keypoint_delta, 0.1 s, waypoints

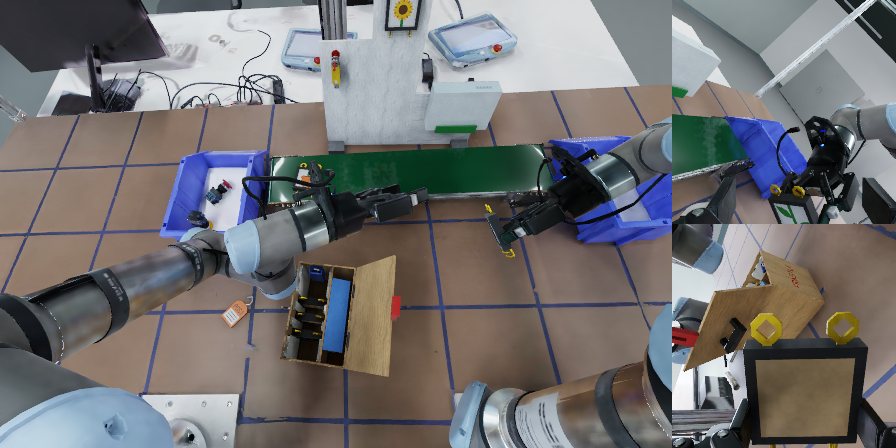R 298 593 234, -79 49 -36, 30 83 48, 72. L 108 485 283, 91 14 39, 35 -76 -55, 88. Camera 814, -5 91 41, 100 6 0

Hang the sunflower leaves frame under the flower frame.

R424473560530445460454423460 L510504505500494497505496497
